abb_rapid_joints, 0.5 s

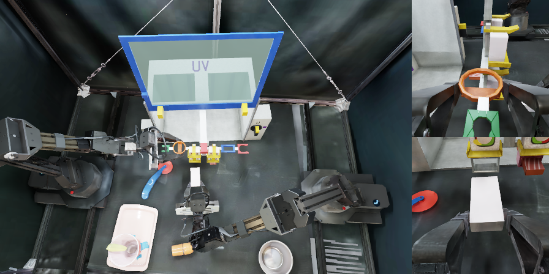R joints 22 51 -17 112 -93 -51, 7 39 68, 95 13 -28, 13 -99 -3, 35. L joints 27 -9 64 27 -43 -12, 115 101 161, 14 -96 -26, -99 -13 -6, 45. Camera -192 -4 1000, 39 2 -92, 6 -100 1
T_ROB_R: MoveAbsJ [22.3,50.9,-16.6,111.5,-93.0,-50.5], vmax, fine, tool0;
T_ROB_R: g_MoveTo 34.8;
T_ROB_L: MoveAbsJ [27.2,-8.8,64.4,27.1,-42.8,-12.3], vmax, fine, tool0;
T_ROB_L: g_MoveTo 45.0;

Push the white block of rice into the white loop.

T_ROB_R: MoveAbsJ [21.0,51.2,-17.8,111.2,-93.9,-51.3], vmax, fine, tool0;
T_ROB_R: g_MoveTo 0.0;
T_ROB_L: g_MoveTo 0.0;
